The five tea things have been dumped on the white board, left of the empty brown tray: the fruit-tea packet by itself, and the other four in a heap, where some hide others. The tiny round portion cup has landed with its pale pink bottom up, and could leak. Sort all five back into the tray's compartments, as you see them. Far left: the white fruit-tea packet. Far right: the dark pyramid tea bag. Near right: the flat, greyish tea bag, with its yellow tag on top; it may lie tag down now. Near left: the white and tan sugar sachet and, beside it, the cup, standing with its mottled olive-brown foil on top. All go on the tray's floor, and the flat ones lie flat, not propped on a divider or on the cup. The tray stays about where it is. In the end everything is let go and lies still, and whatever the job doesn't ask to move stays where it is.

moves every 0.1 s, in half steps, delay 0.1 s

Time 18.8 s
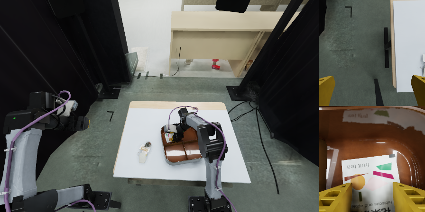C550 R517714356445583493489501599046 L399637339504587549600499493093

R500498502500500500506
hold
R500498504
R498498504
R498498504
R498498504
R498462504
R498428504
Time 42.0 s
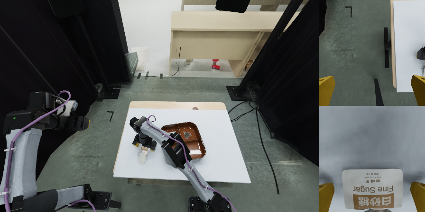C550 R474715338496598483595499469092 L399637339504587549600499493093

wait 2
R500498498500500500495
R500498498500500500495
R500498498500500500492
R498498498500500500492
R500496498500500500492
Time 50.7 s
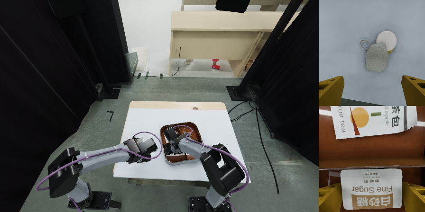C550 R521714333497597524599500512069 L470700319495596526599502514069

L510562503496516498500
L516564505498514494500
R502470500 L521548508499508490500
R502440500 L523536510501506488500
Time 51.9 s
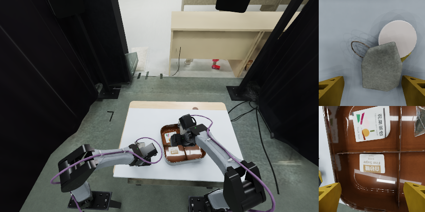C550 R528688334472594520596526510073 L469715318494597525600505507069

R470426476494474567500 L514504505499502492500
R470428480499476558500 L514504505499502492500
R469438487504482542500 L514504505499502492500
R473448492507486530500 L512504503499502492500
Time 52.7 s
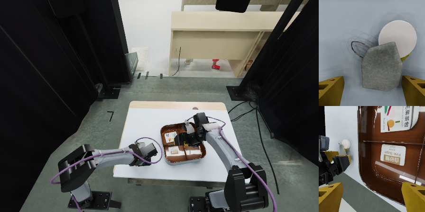C550 R527681330443581510582556515069 L469715318494597525600505507069

R486466501507494511500 L512504503499502492500
R490474501505496510500 L512504503499502492500
R494484501502498506500 L512504503499502492500
R500494500 L512504503499502492500
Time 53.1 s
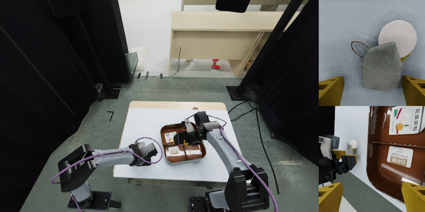C550 R525677330438578510578560519069 L469715318494597525600505507069

L512504503499502492500
L512504503499502492500
L512504503499502492500
L512504503499502492500
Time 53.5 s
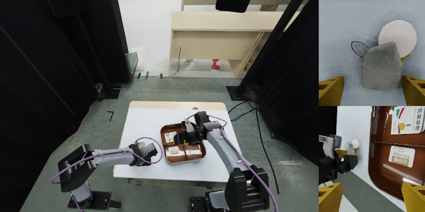C550 R524677330437577510578560519069 L469715318494597525600505507069

L512504503499502492500
L512504505499502492500
L512504505499502492500
L512504505499502492495
L512506505499502492495
L512506505499502494492
L508504503499502494492
L506504501500502496492
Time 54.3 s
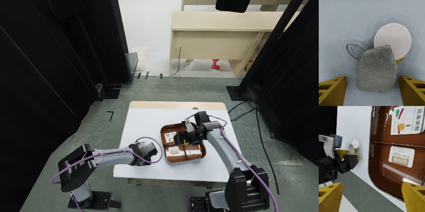C550 R525677330437577510578560519069 L470716319496597525600502507060

L502502500498502498492
L498502498498500500492
L496502498498500502492
L496502498500500502492
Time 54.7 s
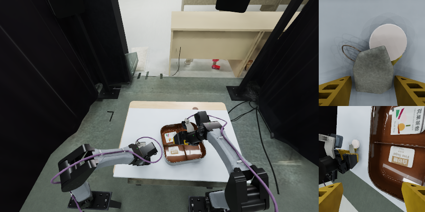C550 R525677330437577510578560519069 L471716319498597525600500506048

L498502498500500502492
L498502498500500502492
L496502496500500502492
L498502498500500502495
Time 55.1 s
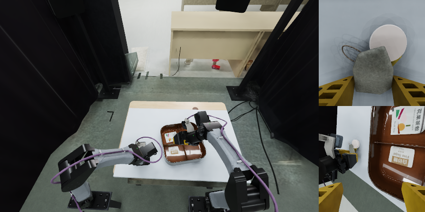C550 R525677330437577510578560519069 L471716319498597525600500506042

L498502498500500502495
L498480498500500500506
L498460498
L498420498
L498380498
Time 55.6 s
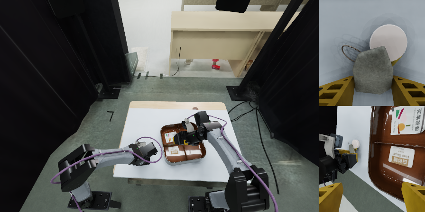C550 R525677330437577510578560519069 L470715319497597524600502506042

L506384503
L506410503504500496500
L496452496
L492470495
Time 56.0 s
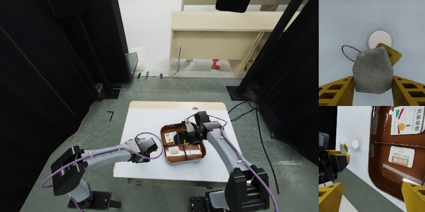C550 R525677330437577510578560519069 L471704319497597524600501506042

L500470500
L504470502
L508470503503500494500
L508474503503500494500
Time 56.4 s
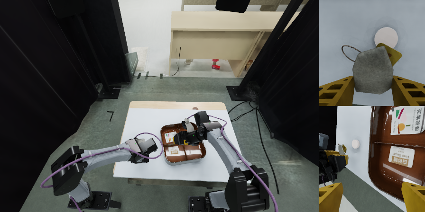C550 R525677330437577510578560519069 L470703319495597523600504506042

L506480503504500496500
L504490502
hold
hold
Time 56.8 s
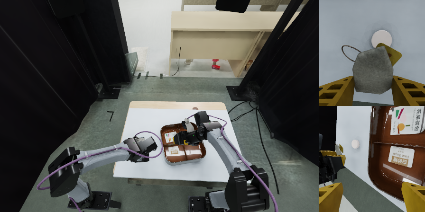C550 R525677330438577510578560519069 L471700319497597524600501506042

hold
R482496498499500516500 L506492503501504484500
R464490497499502532500 L512480505499508470500
R437484493499502558500 L522470504498514452500
R417480491497502579500 L531466507499520440500
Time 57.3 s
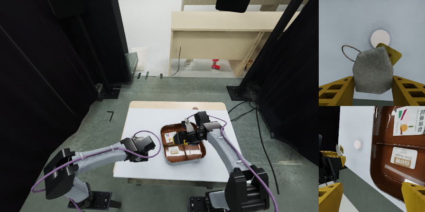C550 R523677330434574510574564518069 L471698319504597524600494505042

R403468492498502593500 L541468507498526432500
R396454499502500600500 L549468506498530428500
R396442499507498602500 L557464507500532424500
R398430499511496601500 L563458507501534422500
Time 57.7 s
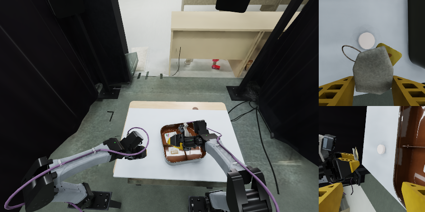C550 R512679329413547513548587510069 L471692320533592522594466500042

R412426499512494589500 L565452505503534419500
R419434491511492583500 L565444505505534417500
R434450479506490570500 L563438505507536415500
R447456470505488556500 L560430503507536413500
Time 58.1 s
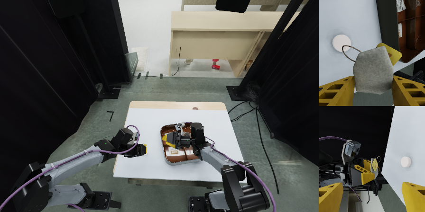C550 R504674333404522518524596512069 L476688322563576515577437493042

R461454465508488545500 L558424503509536413500
R473456464509488535500 L556420499511536411500
R483462467510488523500 L552422500509534413500
R492472475509490513500 L546430498507534417500
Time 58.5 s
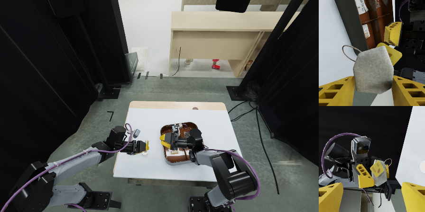C550 R499671332402505518507599512069 L482680323588547508548413486042

R492490475505490508500 L538434495508530431500
R492500475500492504500 L527434492511526441500
R492504477500492504500 L517442489512520457500
R494508480500494502500 L507462489512514471500
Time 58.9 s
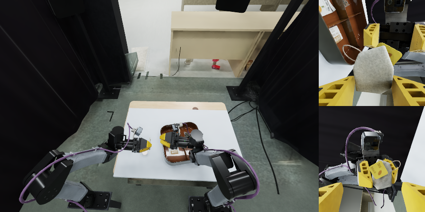C550 R499668331401500516503599515069 L487674324598520500520403484042

R497506488 L501480488508512481500
R499502494 L497494488507508489500
L497506488503508494500
L495510488501506494500
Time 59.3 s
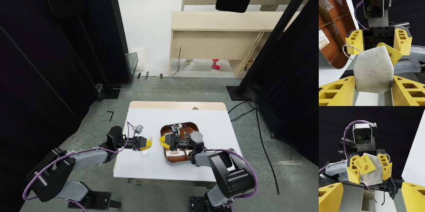C550 R498668329401499514502599516069 L488670324599513497512403481042

L497506492504506496500
L498498496506504496500
L500488500508502495500
L502490502506500496500
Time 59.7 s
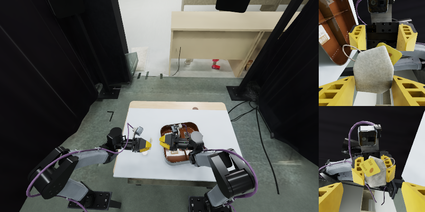C550 R498668329401499514502599516069 L487671323599511495510402481042

L502496502
hold
hold
L500504500
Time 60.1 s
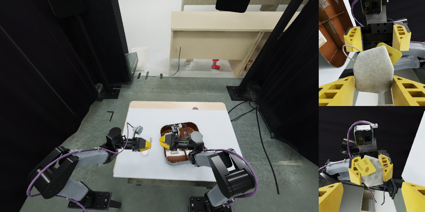C550 R498668329401499514502599516069 L488670323599509495508403478042

L500504500
L500504500
L500504500
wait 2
R476502502498500502500
R458502504496500504500
R450498504
R457482518502506506500
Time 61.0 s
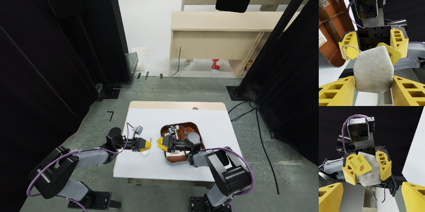C550 R494672326400501510502599511069 L487670323599510495508403479042

R466470527509508507500
R471468533511510507500
R480472530511510507500
R482472528511510507500
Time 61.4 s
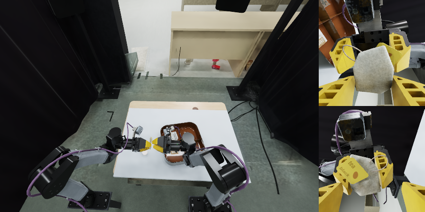C550 R488672326400501509502600510069 L487670323599510495508403479042

R484472525511508507500
R480470526511508507500
R478470524511506507500
R480470522511506507500
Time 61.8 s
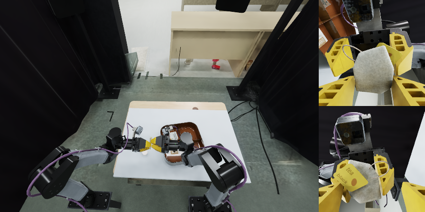C550 R486672327401501510502600509069 L487670323599510495509403479042

R486472519510506505500
R489474517510504505500
R493474517510504505495
R493474515510504505495
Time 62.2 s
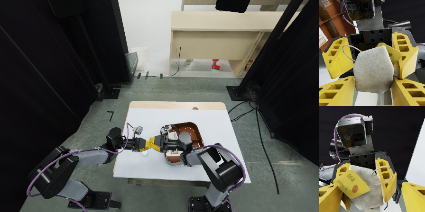C550 R485672328401500511501600510068 L487671323599510495509403480042

R493476515508504505492
R493476515508504505492
R495478512508504505492
R499484510506504503492
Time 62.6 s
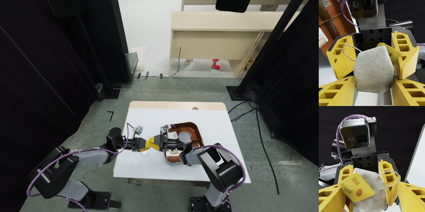C550 R484671329401500511501599511057 L487671323599510495509403480042

R501482510506502503492
R499482508506502503492
R499482508506502503495
R501482508506502503495
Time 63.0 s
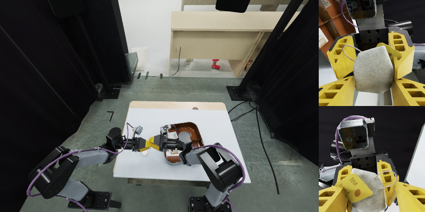C550 R484671329401500512501599511053 L487670323599510496509403480041

R501482506506502503506
R501484506506502503500
R501484506506502503500
R500484504506502503500
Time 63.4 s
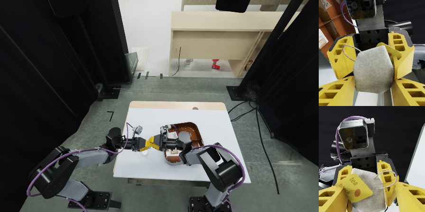C550 R484671329401500512501599511053 L487670324599510496509403479041

R500486504506502503500
R500486502506500503500 L502502496
R502488502506500503500 L502504496
R502488500506500503500 L501504494
R502488500506500503500 L501504494
R500490500506500503514 L501504494
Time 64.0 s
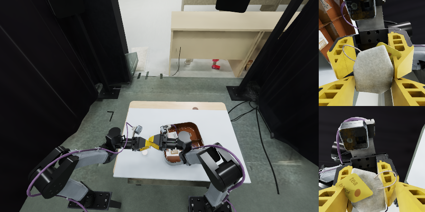C550 R484670330401500513501599511053 L487670324600509497508403479041

R500490500506500503509 L501504494
R500496498 L501506492
R503528492487498493500 L501502492
R503532490485498493500 L501508492496504502500
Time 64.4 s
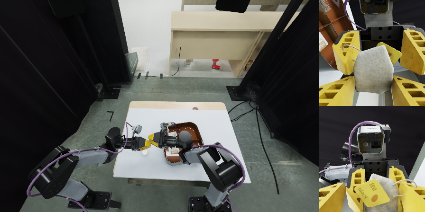C550 R483665331401494513496598520063 L487670325600509497508403478042

R503530490485498493500 L501508492496504502500
R503530490485498493500 L501506492496504502500
R502528498487498493500 L501506494
R501522506489498493500
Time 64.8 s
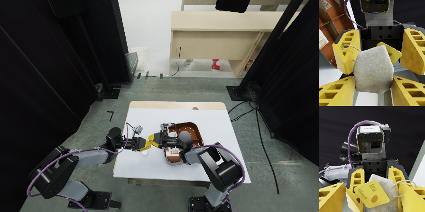C550 R484666331401494513497598518063 L487670324599510496509402480042

R499520506492498495500
R498518504492498495500
R498518504492498495500
R498518504492498495495 L500496502
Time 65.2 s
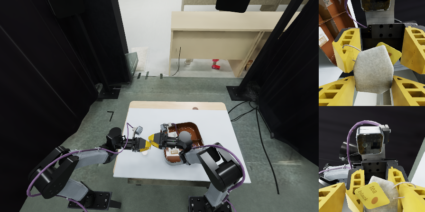C550 R484666331401495513497598517063 L487671323599510495509402481042

R498518504492498495495 L500496502
R498516504494498497492 L500496502
R498512504496498496492 L500496504
R498510504496498496492 L500496504
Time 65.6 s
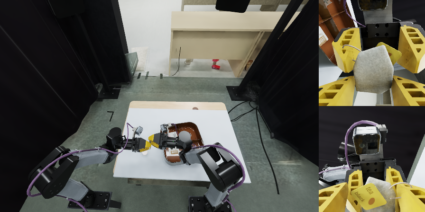C550 R484668331401496513498599515054 L487671323599510494509402481042

R498506504498498498492 L500496504
R498504502500498500492 L500496504
R500502500502498500492 L500496504
R500498500502498500492 L500498504
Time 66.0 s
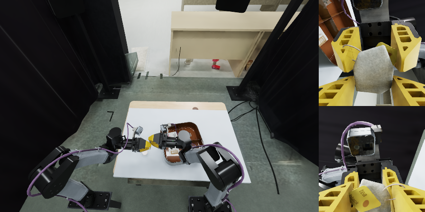C550 R483669331401498513500599513043 L487671323599510494509402480042

R500496498502500500492 L500498504
R500496498502500500492 L500498504
R500496498502500500495
R500496498502500500495
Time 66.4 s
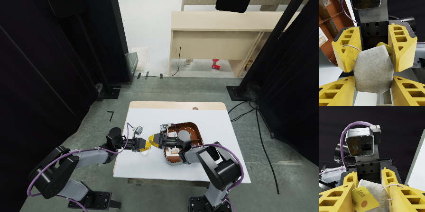C550 R483669332401498513500599513039 L487671323599510495509402480042

R500498498502500500506
hold
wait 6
L500498502500500500518
L500498502500500500518
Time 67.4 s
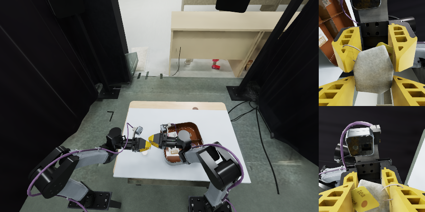C550 R483669332401498513500599514039 L487671323599510495509402480045

L500498500500500500511
hold
hold
hold
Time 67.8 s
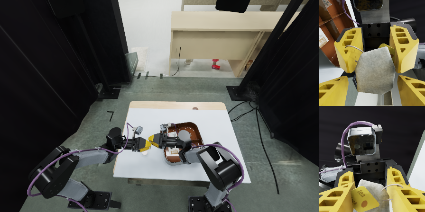C550 R483669331401498513500599515039 L487671323599510495509403480059

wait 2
R534504497498500496500 L468498501502502504500
R566508494497500490500 L438498503505504508500
R598522496497500466500 L432514504514514527500
R610540495495498442500 L445528495522526544500
R605558489490492425500 L470548482525538560500
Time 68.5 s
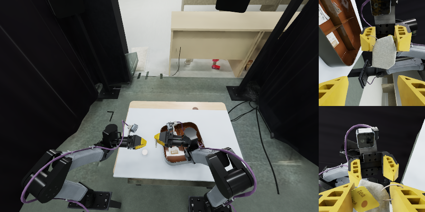C550 R494666333402504517507598517039 L480671328599517498516405475059

R603578487482490411500 L475570470524542572500
R619596482475492398500 L473588466523542582500
R640596472474494388500 L471604466522540590500
R654590467478494377500 L469606461522542594500
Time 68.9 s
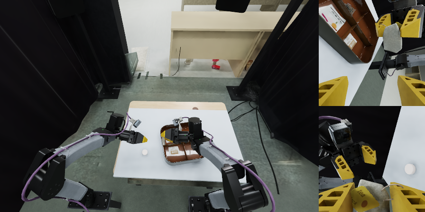C550 R503670337406529518532593517039 L480674332590544492536418455059

R663588460477492369500 L460600459520540593500
R667592452473490368500 L457588467522536589500
R662596446467490372500 L458580477523534586500
R652604447462492383500 L458574483523532584500
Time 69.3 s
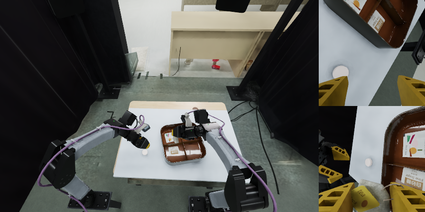C550 R522674340433571522574565516039 L480685331562577488555446436059

R645598456465496391500 L459572489525532584500
R640592470471498400500 L455568494525528580500
R633586481478498408500 L453562496523526578500
R601602485482500431500 L455548496518520565500
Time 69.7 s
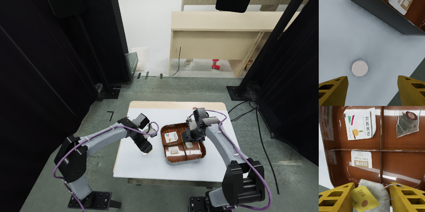C550 R541685337474596514596524512039 L479695331529596495557479421059

R571618486484500451500 L457536496513516553500
R545624482483500469500 L459522491505510538500
R528616496490498481500 L465514491500506526500
R516596505497498488500 L471508486496502518500
